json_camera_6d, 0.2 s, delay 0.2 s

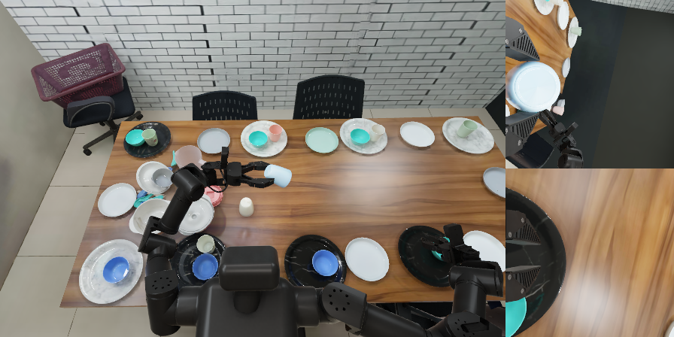R 759 309 1169, 0 -4 100, 96 -27 -1, 28. L 75 23 1051, 100 2 6, 3 69 -72, 66. Camera 1273, -1 -55 -84
{"right": {"position": [0.759, 0.309, 1.169], "rotation": [-0.269, -0.962, -0.041, 0.963, -0.268, -0.012], "gripper": 0.028}, "left": {"position": [0.075, 0.023, 1.051], "rotation": [0.053, -0.719, -0.693, 0.031, 0.694, -0.719], "gripper": 0.066}}

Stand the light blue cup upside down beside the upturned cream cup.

{"right": {"position": [0.806, 0.369, 1.157], "rotation": [-0.242, -0.969, 0.051, 0.961, -0.247, -0.122], "gripper": 0.028}, "left": {"position": [0.075, 0.023, 1.051], "rotation": [0.053, -0.719, -0.693, 0.031, 0.695, -0.718], "gripper": 0.045}}
